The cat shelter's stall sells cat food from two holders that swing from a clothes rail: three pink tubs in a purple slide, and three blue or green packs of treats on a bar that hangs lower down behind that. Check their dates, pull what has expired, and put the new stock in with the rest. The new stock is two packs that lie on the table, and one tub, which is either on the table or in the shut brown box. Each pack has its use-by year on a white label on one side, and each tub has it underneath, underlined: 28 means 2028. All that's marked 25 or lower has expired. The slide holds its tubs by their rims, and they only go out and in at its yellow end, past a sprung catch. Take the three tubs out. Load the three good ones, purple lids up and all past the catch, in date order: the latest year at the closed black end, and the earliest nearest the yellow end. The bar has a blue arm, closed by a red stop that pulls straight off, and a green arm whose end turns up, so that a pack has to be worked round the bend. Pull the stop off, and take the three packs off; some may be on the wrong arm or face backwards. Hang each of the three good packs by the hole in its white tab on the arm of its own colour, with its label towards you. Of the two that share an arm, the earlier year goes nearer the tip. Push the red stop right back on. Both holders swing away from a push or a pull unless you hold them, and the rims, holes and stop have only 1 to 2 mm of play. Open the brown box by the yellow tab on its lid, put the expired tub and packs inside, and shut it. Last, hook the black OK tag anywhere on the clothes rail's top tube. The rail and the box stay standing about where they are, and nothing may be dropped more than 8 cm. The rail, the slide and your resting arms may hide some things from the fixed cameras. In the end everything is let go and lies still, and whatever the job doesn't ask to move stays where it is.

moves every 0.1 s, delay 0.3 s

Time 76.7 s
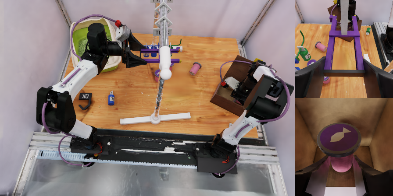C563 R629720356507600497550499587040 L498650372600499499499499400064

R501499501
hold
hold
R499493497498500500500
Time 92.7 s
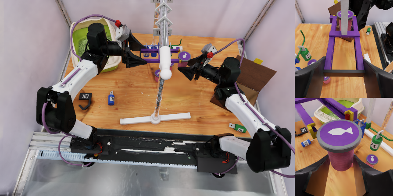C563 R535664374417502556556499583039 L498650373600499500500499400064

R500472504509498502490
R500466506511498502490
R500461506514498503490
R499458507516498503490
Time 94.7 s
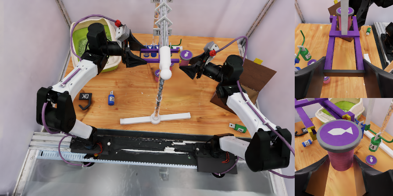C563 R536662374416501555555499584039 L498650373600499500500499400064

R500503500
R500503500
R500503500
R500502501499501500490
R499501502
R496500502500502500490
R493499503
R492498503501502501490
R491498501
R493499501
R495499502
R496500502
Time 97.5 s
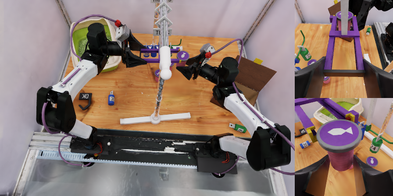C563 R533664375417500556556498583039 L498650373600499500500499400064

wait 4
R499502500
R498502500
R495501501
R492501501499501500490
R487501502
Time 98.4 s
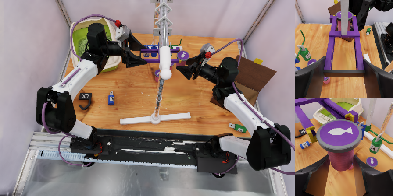C563 R533664375418500557557498582039 L498650373600499500500499400064

R483500503
R480499503
R478499503
R476498502
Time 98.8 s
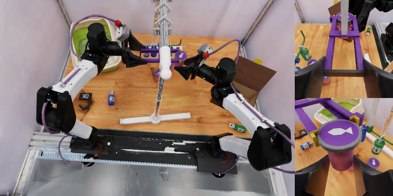C563 R530664374418500557557499582039 L498650373600499500500499400064

R475498502
R478498501499498499490
R482498500499497499490
R489498500
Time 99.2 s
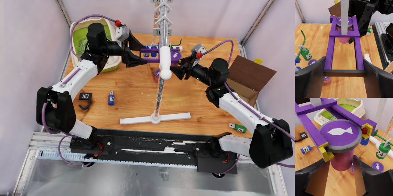C563 R523664374418499558558499582039 L498650373600499500500499400064

R493498501
R496498501
R496498501
R496498501
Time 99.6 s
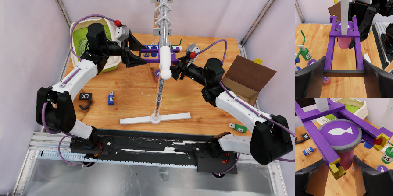C563 R519664374418499557557499582039 L498650373600499500500499400064

R496498501
R497498501
R498498500
hold
hold
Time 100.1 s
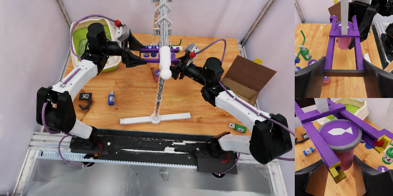C563 R518664374417500556556500583039 L498650373600499500500499400064

hold
hold
hold
hold
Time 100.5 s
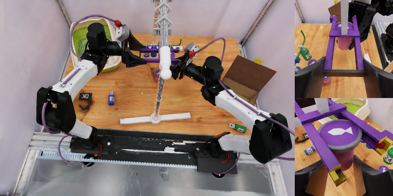C563 R518664374417501556556500583039 L498650373600499500500499400064

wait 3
R500498500500500500514
R500498500500500500514
R500498500500500500512
hold
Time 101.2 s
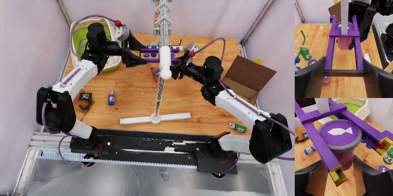C563 R518664374417501556556500583040 L498650373600499500500499400064

hold
hold
hold
R505499495501500501500
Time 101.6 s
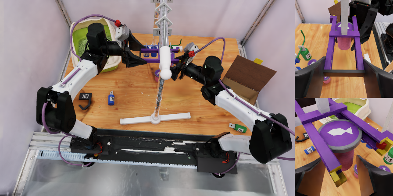C563 R518664374417502555555500583052 L498650373600499500500499400064

R510499490502498501500
R520502491505499502500
R530508493507501502500
R532530514507505502500
R527545532508507502500
R520562547506508501506
R519573553503509500506
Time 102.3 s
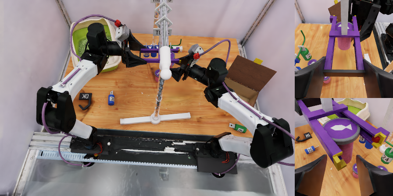C563 R524664373417497556556497583052 L498650373600499500500499400064

R519572552503509500507
R519566551504509500500
R518559550505509500505
R517550552506509500500
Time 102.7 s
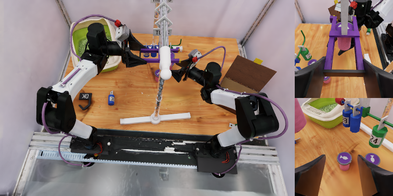C563 R529691389422503562562501578058 L498650373600499500500499400064

R515537546506508501500
R515532537505507500500
R512516523504505500500
R510503513505504500500
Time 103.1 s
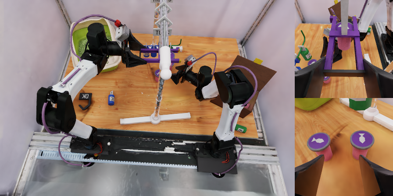C563 R532716403425508566566503575062 L498650373600499500500499400064

R509493507505504501500
R508492505505504501500
R508494505504504501500
R508495504503504500500
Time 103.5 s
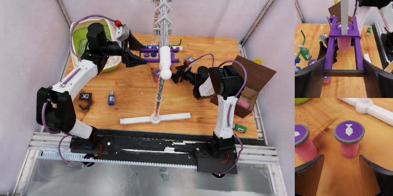C563 R533721408426508567568503574062 L498650373600499500500499400064

R508498503502503500500
R507500502
R504501500
R501502499
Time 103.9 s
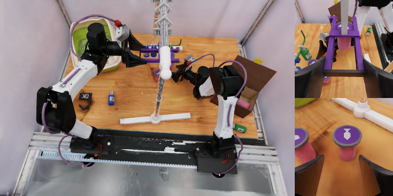C563 R534719409428505569569501572062 L498650373600499500500499400064

R499503497
R499504497
R499503497
R499503497
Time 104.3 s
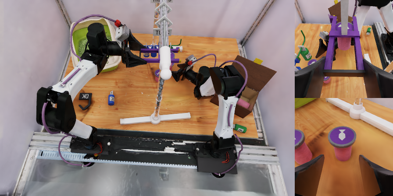C563 R536719410429504570570500571062 L498650373600499500500499400064

R499503497
R499503497
R500503498
R500502498
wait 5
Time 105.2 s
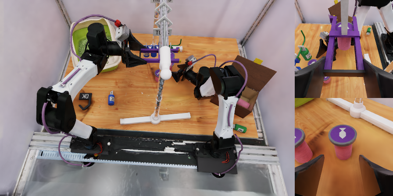C563 R536719409429505570570500571062 L498650373600499500500499400064

R498504503
R496508507
R491517513499501500500
R487523521
R482517525
R479510525502500501500
R481499520503500501500
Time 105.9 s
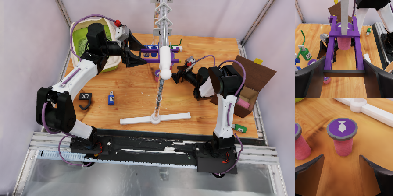C563 R535726410429508570571502571062 L498650373600499500500499400064

R484497516502500501500
R490498511
R493498508
R495497507
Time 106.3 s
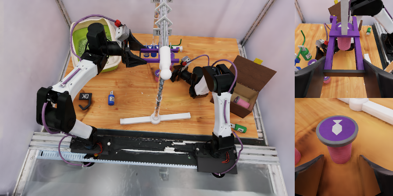C563 R531729415429507570570501571062 L498650373600499500500499400064

R495497506
R495497506
R495497506
R495497506
R496498503
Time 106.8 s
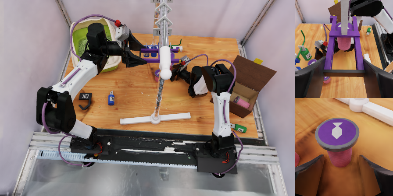C563 R530729416429507570570501571062 L498650373600499500500499400064

R498499501
hold
hold
hold
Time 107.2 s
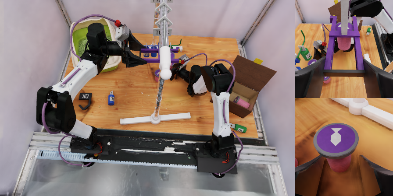C563 R529728418429506570571500571062 L498650373600499500500499400064

R500500500500500501462
R500500500500500501462
R500500500500500501472
R500499500500500500486
R500500500501500500486
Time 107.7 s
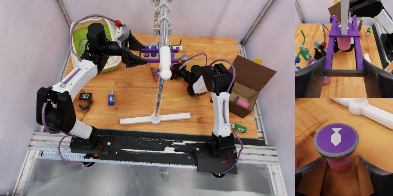C563 R529729418429506570571501571039 L498650373600499500500499400064

R501500500501500500486
R500494499500499500490
R499488498
R509475486500497500490
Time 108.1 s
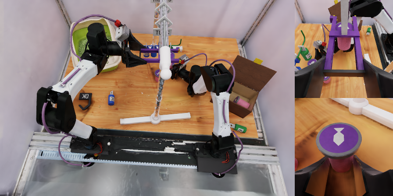C563 R529729418429506571571501571039 L498650373600499500500499400064

R519462473501496500490
R534458455498496500490
R545456445498496500490
R539449453495498500490
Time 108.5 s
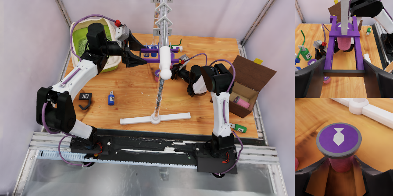C563 R529728416429507570570502571039 L498650373600499500500499400064

R526445462492497499490
R508431468492496499490
R500423466492495499490
R501427454491495499490
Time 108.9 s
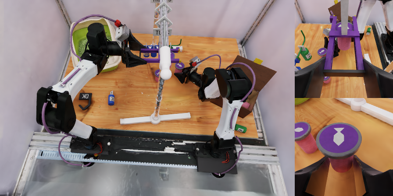C563 R543713402430510571571505570039 L498650373600499500500499400064

R502431447491496498490
R502434442494496499490
R503433440497497499490
R495447451500498499490
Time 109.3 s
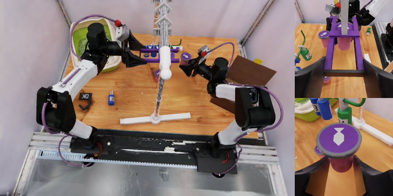C563 R543684393428509569569505572039 L498650373600499500500499400064

R488461463501498499490
R482483478500497499490
R484497489499498499490
R492500495
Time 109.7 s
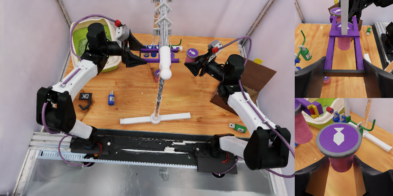C563 R541661378426504567567501574039 L498650373600499500500499400064

R497497498
R501496499
R501496499
R501496499
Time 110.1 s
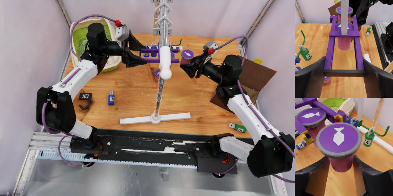C563 R537661375424506565565502576039 L498650373600499500500499400064

R501496499
R500496498
R500495498
R500495498
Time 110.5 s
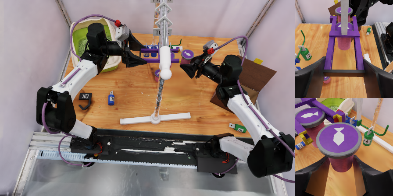C563 R537662375425507566566502575039 L498650373600499500500499400064

R500495499
R501496499
R500497500
R500498500
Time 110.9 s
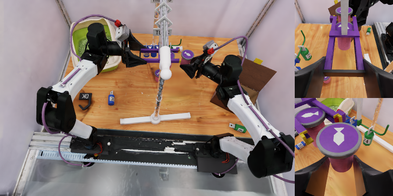C563 R537661375425507566566502575039 L498650373600499500500499400064

hold
hold
hold
R500500501
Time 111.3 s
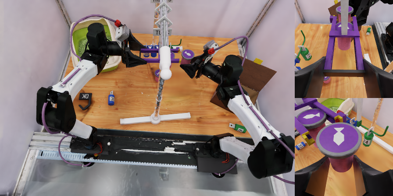C563 R537661375425506566566502575039 L498650373600499500500499400064

R499500502501501499490
R496500502
R493501502501502499490
R490501502
R490502502
R492502503
R495502504499501500490
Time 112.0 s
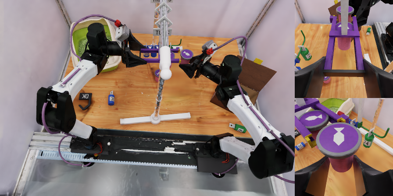C563 R535660375425506566566500575039 L498650373600499500500499400064

R498502504
R498503504
R498506503500500500490
R498508503
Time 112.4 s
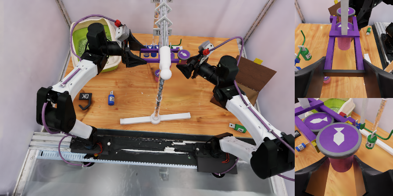C563 R533660374425506566566500575039 L498650373600499500500499400064

R498510503
R497512503
R498515503
R498518503498500499490
R499518502497501499490
